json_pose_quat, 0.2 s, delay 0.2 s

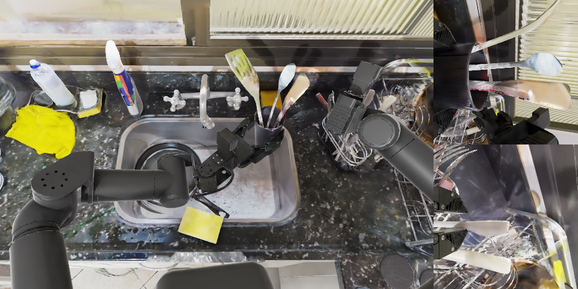R 572 -457 302, 45 -57 -69, -60 -76 23, 23. L 516 -178 337, 64 -76 -2, -76 -64 11, 73. Camera 124 -2 1015, 44 -2 -90, -2 -100 1
{"right": {"position": [0.572, -0.457, 0.302], "rotation": [0.227, 0.881, -0.258, 0.324], "gripper": 0.023}, "left": {"position": [0.516, -0.178, 0.337], "rotation": [0.329, 0.663, -0.266, 0.618], "gripper": 0.073}}

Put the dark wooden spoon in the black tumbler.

{"right": {"position": [0.578, -0.463, 0.298], "rotation": [0.227, 0.881, -0.258, 0.325], "gripper": 0.024}, "left": {"position": [0.515, -0.178, 0.337], "rotation": [0.329, 0.662, -0.266, 0.619], "gripper": 0.050}}
